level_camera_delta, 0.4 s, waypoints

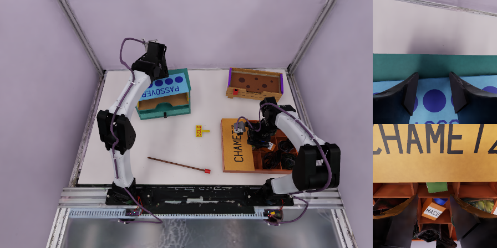R 301 871 393, -30 95 0, 3 1 100, 56. L -155 721 678, -11 65 75, 98 -3 17, 53. Camera 954, -2 87 49, 100 2 0

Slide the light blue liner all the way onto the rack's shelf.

R500500500500500500501 L507507486496502502501
